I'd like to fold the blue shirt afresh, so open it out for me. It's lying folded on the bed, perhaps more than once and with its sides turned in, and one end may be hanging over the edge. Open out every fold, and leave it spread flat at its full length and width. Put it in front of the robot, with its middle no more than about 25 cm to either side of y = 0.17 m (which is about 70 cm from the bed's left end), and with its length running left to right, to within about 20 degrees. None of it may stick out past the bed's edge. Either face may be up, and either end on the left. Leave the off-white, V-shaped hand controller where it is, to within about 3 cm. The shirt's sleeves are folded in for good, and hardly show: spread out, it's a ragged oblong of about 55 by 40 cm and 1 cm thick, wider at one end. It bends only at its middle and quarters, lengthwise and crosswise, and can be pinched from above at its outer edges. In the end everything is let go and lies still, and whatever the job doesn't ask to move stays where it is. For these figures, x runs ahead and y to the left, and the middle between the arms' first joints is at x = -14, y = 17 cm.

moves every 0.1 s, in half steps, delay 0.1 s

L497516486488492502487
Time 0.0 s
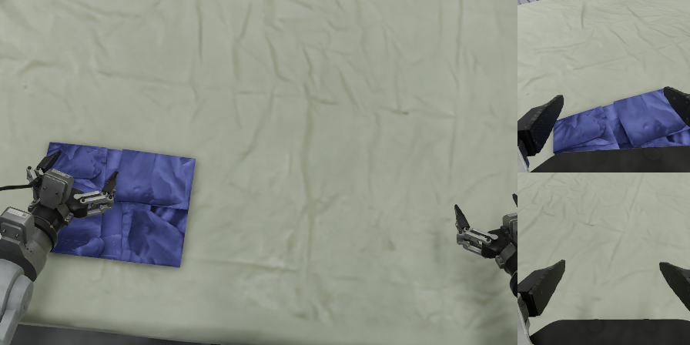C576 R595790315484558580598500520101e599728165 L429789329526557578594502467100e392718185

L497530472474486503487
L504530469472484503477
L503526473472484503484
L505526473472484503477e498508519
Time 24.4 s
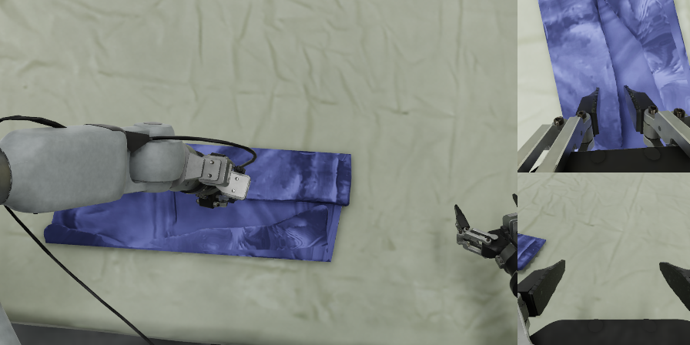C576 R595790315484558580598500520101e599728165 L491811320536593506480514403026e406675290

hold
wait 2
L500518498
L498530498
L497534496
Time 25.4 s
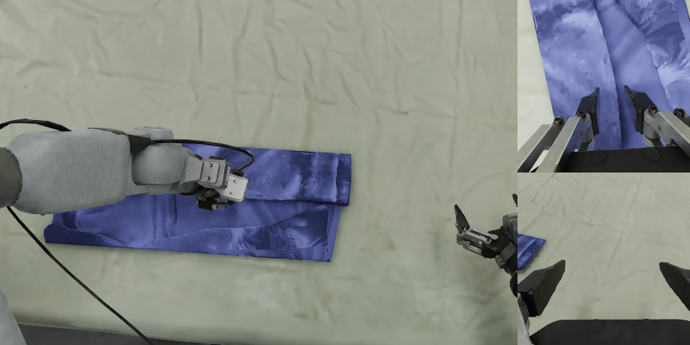C576 R595790315484558580598500520101e599728165 L490818320536593506480514403026e408679290

L500516500
L502516498
L500516498
L500510500502500502474
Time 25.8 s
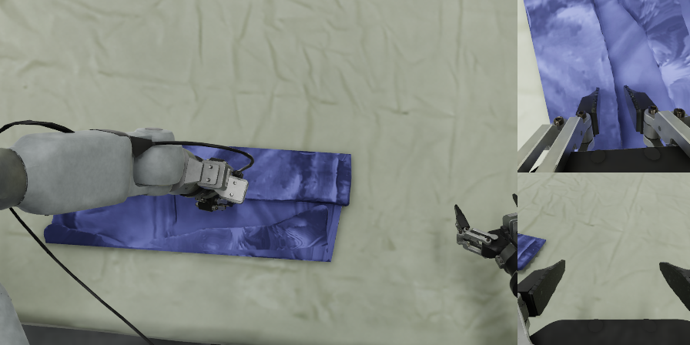C576 R595790315484558580598500520101e599728165 L490821320536593505480513403026e409681291

L500506500502500502474
L504502497500500500484
L503502495500502500492
L504502497500502500492
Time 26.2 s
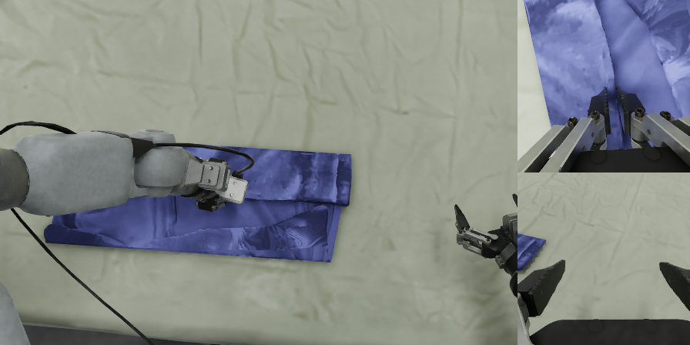C576 R595790315484558580598500520101e599728165 L490822320535593507480514403009e410681291

L502502498500500500492
hold
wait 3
L500470502497500494492
L501442506496498491492
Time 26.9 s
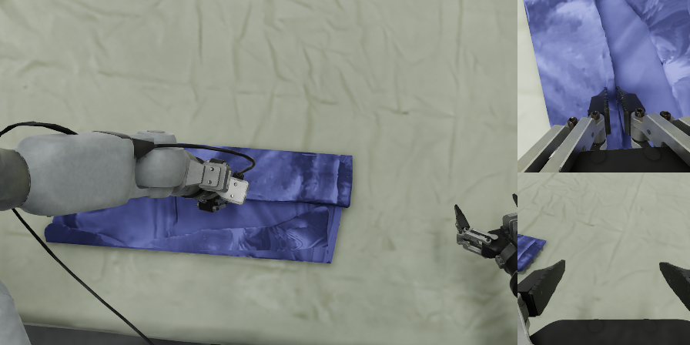C576 R595790315484558580598500520101e599728165 L490821320536593506479514403009e409681290

L501426524498496488492
L503426534498496488492
L503432546498494490492
L504436552498492490492e477484486
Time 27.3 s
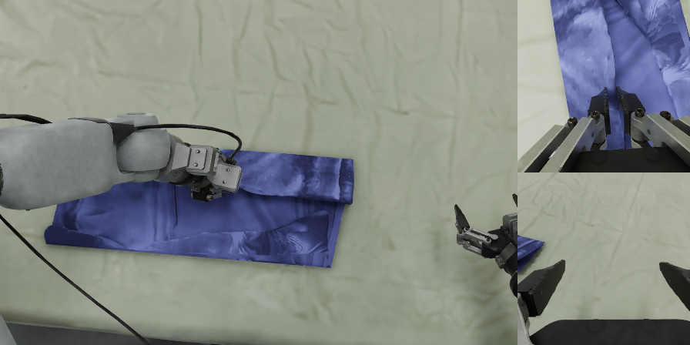C576 R595790315484558580598500520101e599728165 L490809323542590503483512402009e404675288

L504444562498490492492e484494489
L503450569498488492492
L504462573499488494492
L503470579499488496493
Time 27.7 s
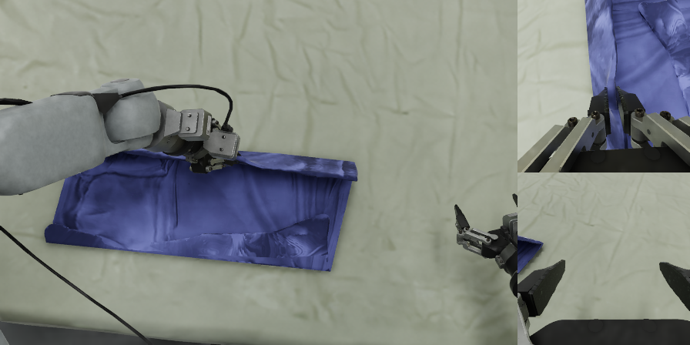C576 R595790315484558580598500520101e599728165 L491799333547588504490510401009e402673287

L504480583500488498493
L504488585500486500493
L503502581500486502493
L503514577499488504493e540532519
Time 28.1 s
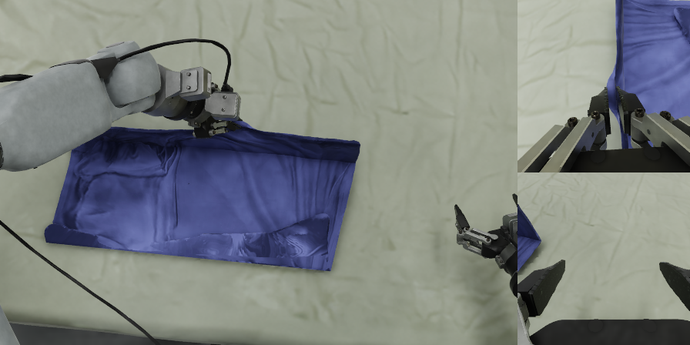C576 R595790315484558580598500520101e599728165 L492796348547588507499509400009e407675290

L502526573497490505493e547540520
L502532573499488506493
L500542565500488508492
L501548559500490508492
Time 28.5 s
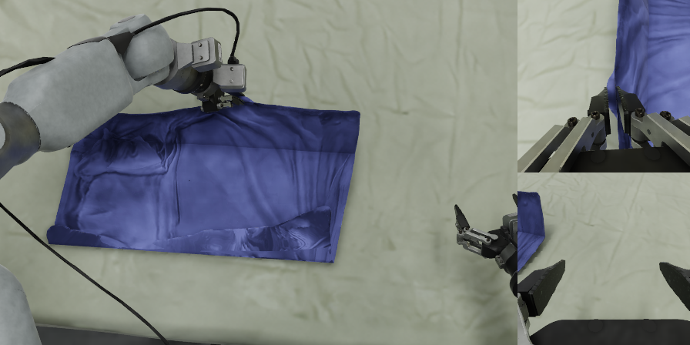C576 R595790315484558580598500520101e599728165 L493802361543590508505507400009e417681294

L499530537499494506492
L497530527499496506492
L499536525499496506492
L500540522499496506492
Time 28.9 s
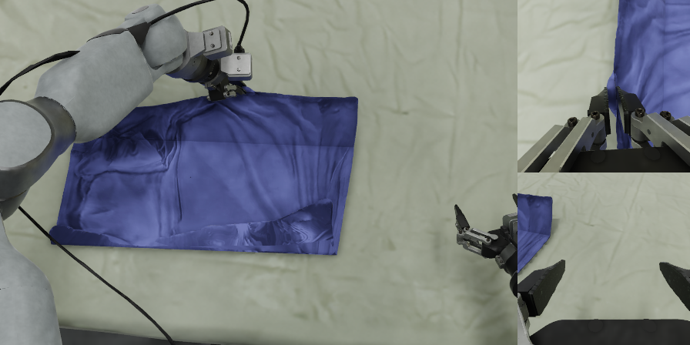C576 R595790315484558580598500520101e599728165 L493809368539592509509506401009e427687297

L498524513
L495520507499500504492
L497522505
L497524505501500506492
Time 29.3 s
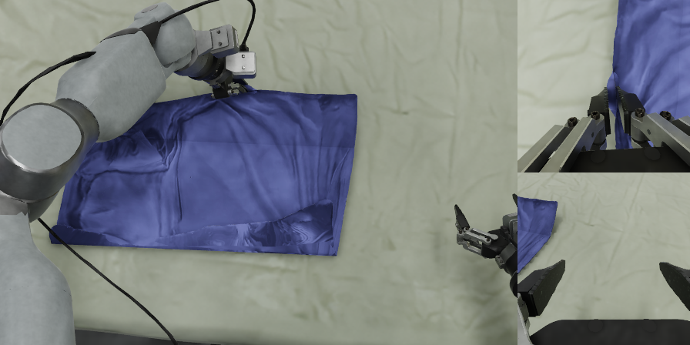C576 R595790315484558580598500520101e599728165 L493814370536593509510506401009e433692297

L496522503
L496520501499500504492
L496520501
L496520501499500504492e515524493
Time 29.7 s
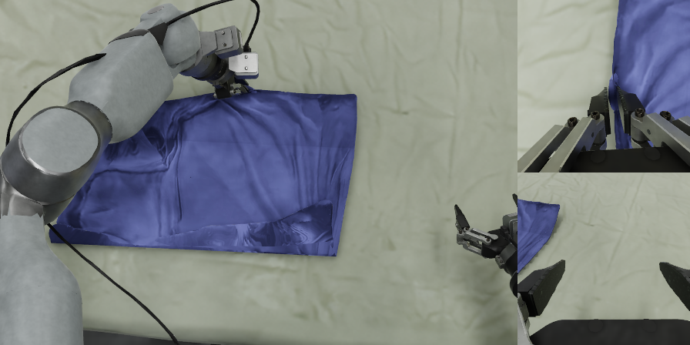C576 R595790315484558580598500520101e599728165 L494818371534594509510506401009e437694297

L494522499
L497514496
L495510497
L495506497
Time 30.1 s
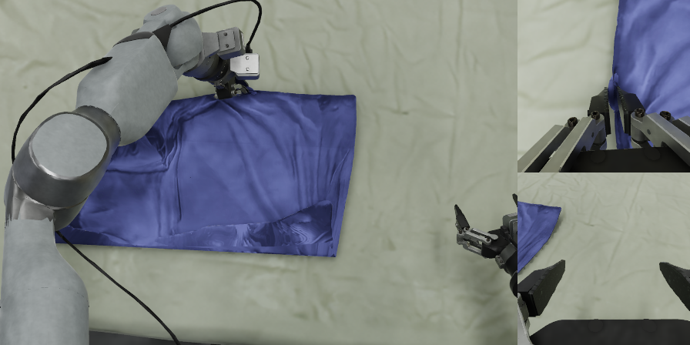C576 R595790315484558580598500520101e599728165 L494820372533594509510506401009e439697296

L497506494
L495504495
L497504496
L497504496
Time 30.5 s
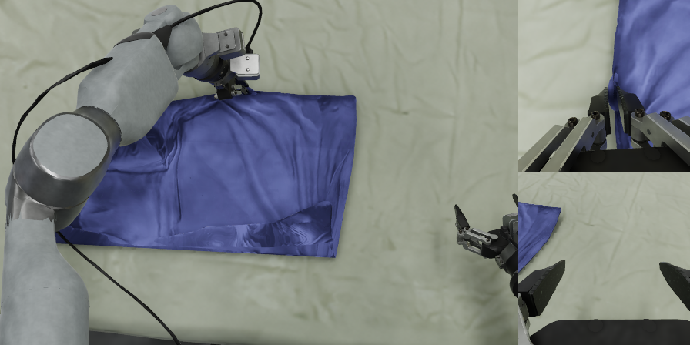C576 R595790315484558580598500520101e599728165 L494820372533594509510506401009e440698296

L495504497
L498502498
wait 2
L498500500500500502514
L498500500500500502512
L502498502500500500509
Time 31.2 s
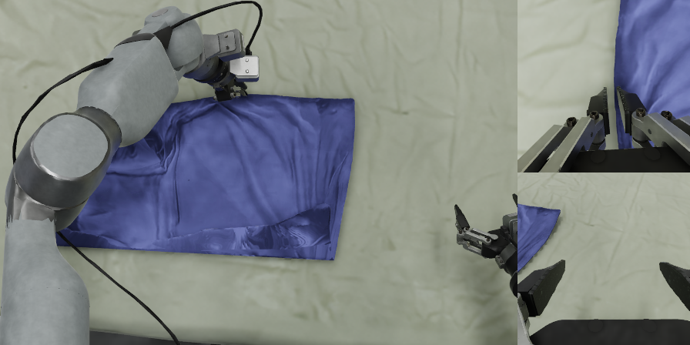C576 R595790315484558580598500520101e599728165 L493821371532594508509505401014e440698296

L503494507
L503494507
L505496503
L506496501
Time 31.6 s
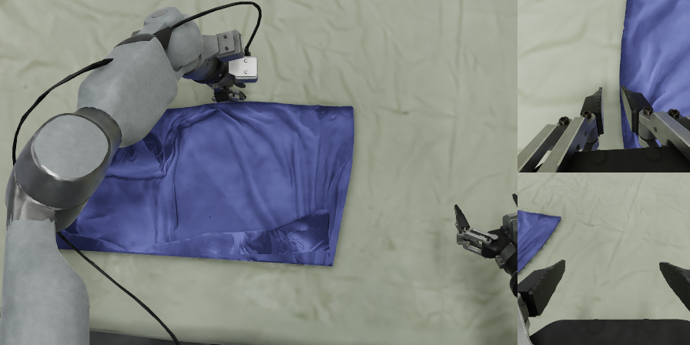C576 R595790315484558580598500520101e599728165 L492821371531595508509505401020e439697296

L502470479495496497500
L502444457489490496500
L501454441493494495500
L511480429
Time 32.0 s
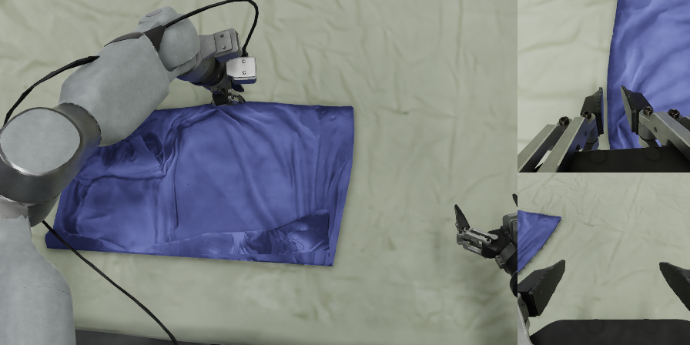C576 R595790315484558580598500520101e599728165 L492815366532594506514502401020e431693296

L513500422
L510500423
L506498426
L504498428e453502477
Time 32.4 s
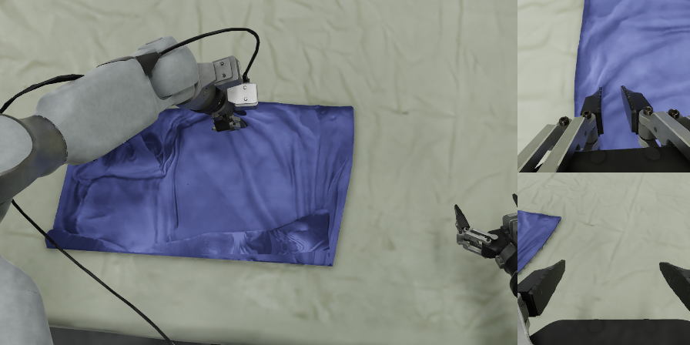C576 R595790315484558580598500520101e599728165 L493814352533594506514501401020e419689293

L504498428498502500506e457506476
L506500426498500498506
L506502427
L504502426
